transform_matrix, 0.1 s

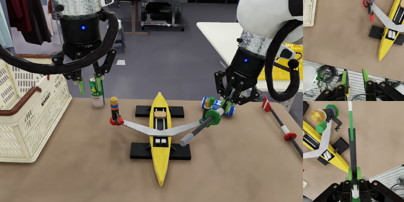R 437 -210 214, -4 24 -97, -63 -76 -16, 11. L 372 142 308, 0 0 -100, 40 -92 0, 31. Camera -93 -8 585, 83 1 -56, 2 -100 2
right matrix: 0.775 -0.631 -0.039 0.437 -0.606 -0.758 0.242 -0.210 -0.182 -0.164 -0.969 0.214; gripper: 0.011
left matrix: 0.918 0.398 0.001 0.372 0.398 -0.918 0.003 0.142 0.002 -0.003 -1.000 0.308; gripper: 0.031

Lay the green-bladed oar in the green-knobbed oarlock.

right matrix: 0.675 -0.736 -0.047 0.451 -0.704 -0.662 0.256 -0.215 -0.219 -0.140 -0.966 0.202; gripper: 0.000
left matrix: 0.918 0.397 0.001 0.372 0.397 -0.918 0.004 0.142 0.002 -0.003 -1.000 0.308
